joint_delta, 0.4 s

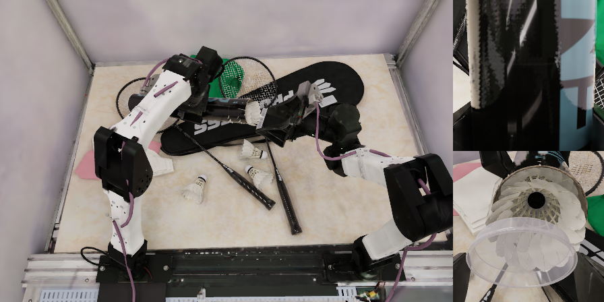R joints 17 89 38 61 -53 11, 333 -53 227, 32 94 9, 95 -32 -8, 65. L joints -28 115 112 -75 -27 -106, 413 140 172, 37 31 -88, 93 -22 31, 63. Camera -158 20 953, 48 3 -88, 0 -100 -4

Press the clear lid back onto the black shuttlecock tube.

R514507525517522489485 L500500500500500500460
